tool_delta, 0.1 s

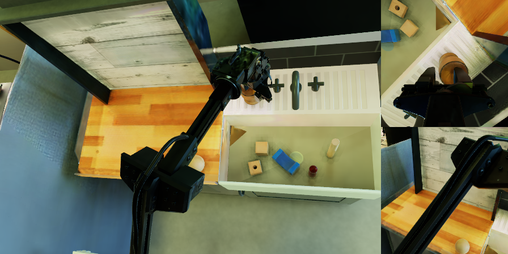R -61 640 295, -5 100 8, -63 -10 77, 28. Camera 792, -30 90 32, 95 31 0

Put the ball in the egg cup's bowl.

R499502489500500500501
